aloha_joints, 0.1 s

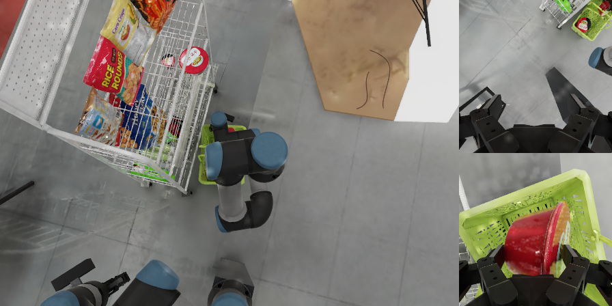R joints -247 114 -93 -109 -93 -329, 224 -464 -623, -6 1 -100, -99 14 6, 73. L joints -205 -117 115 -89 -90 18, 330 246 296, 0 0 -100, -68 -74 0, 85. Camera 61 18 1297, 5 -20 -98, -97 -25 0
[-3.575, -2.036, 2.015, -1.551, -1.571, 0.312, 1.00, -4.310, 1.984, -1.622, -1.904, -1.616, -5.735, 0.86]

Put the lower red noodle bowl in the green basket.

[-3.575, -2.036, 2.015, -1.551, -1.571, 0.312, 1.00, -4.289, 1.930, -1.527, -1.891, -1.640, -5.667, 0.68]
